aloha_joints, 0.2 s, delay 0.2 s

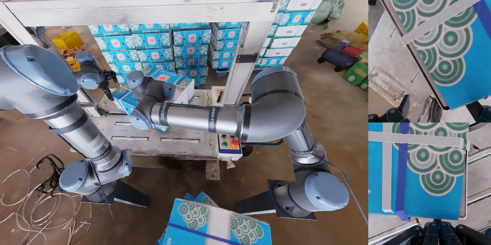R joints -15 -133 -58 -80 85 97, 348 228 146, 8 -4 -100, -38 -93 0, 0. L joints -65 -99 -112 -48 92 79, 553 592 148, 16 11 -98, -80 -57 -19, 88. Camera -115 3 757, 59 7 -80, 7 -100 -4
[-1.139, -1.730, -1.960, -0.831, 1.612, 1.375, 1.00, -0.255, -2.314, -1.021, -1.391, 1.484, 1.694, 0.00]

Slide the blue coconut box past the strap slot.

[-1.132, -1.723, -1.964, -0.830, 1.608, 1.382, 1.00, -0.250, -2.319, -1.012, -1.396, 1.478, 1.702, 0.00]
